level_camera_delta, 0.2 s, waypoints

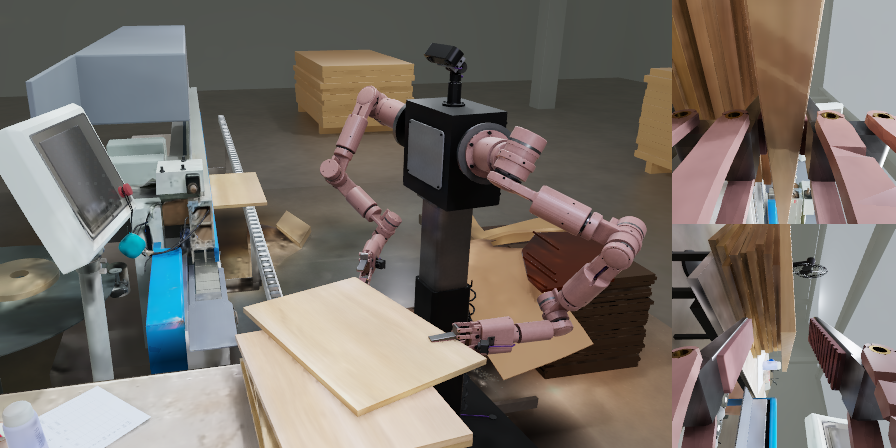R 71 784 1696, -24 1 -97, 0 -100 -1, 45. L 234 778 1315, -97 -1 -23, 1 -100 0, 15. Camera 923, 0 34 94, 100 0 0

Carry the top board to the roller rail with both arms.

R496499487500500500499 L500500500500500500485
